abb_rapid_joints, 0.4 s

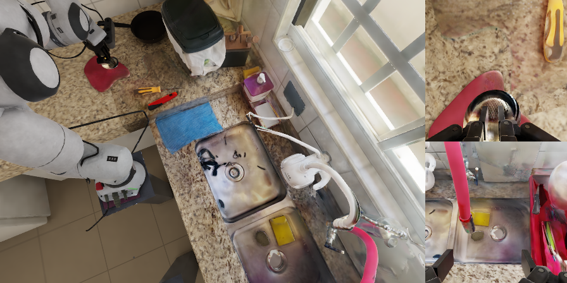R joints -4 -63 -7 -161 -1 127 -9, 355 -330 394, 49 2 -87, 1 -100 -2, 88. L joints 65 -1 14 -135 -4 133 95, 112 762 178, 5 -3 -100, -25 -97 2, 16. Camera 296 9 978, 11 27 -95, 92 -39 0
T_ROB_R: MoveAbsJ [-3.6,-63.1,-7.4,-160.8,-1.1,126.7,-9.1], vmax, fine, tool0;
T_ROB_R: g_MoveTo 88.0;
T_ROB_L: MoveAbsJ [64.7,-0.5,13.6,-134.9,-4.4,133.4,94.8], vmax, fine, tool0;
T_ROB_L: g_MoveTo 15.7;

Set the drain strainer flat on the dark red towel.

T_ROB_R: g_MoveTo 88.1;
T_ROB_L: MoveAbsJ [66.2,1.4,15.2,-134.1,-8.4,133.8,101.2], vmax, fine, tool0;
T_ROB_L: g_MoveTo 39.4;
